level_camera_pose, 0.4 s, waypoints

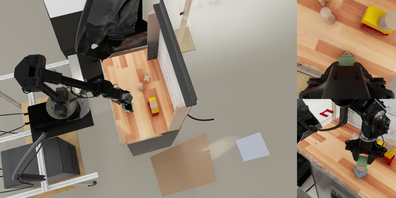R -89 1013 305, 14 99 10, 63 -1 -78, 28. Camera 1095, 0 95 31, 100 0 0
R478753326514599510563499422028

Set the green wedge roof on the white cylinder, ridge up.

R478754326514599510563499422042
